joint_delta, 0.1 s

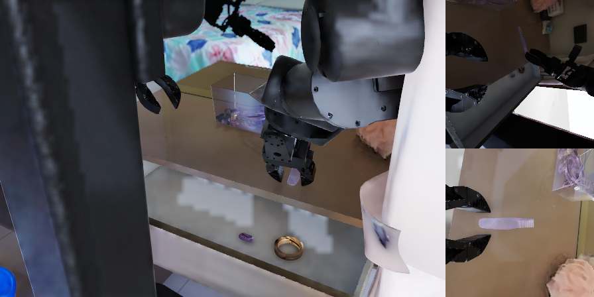R joints 47 -38 20 -129 -28 27 -27, 178 -183 135, 57 13 -81, 25 -97 2, 41. L joints 9 63 -35 -99 12 -25 -58, 169 160 222, -25 -81 -52, -96 29 0, 45. Camera -518 -497 604, 72 51 -47, 58 -82 0

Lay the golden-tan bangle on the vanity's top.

R503500500499501500499501 L500500500500500500500501
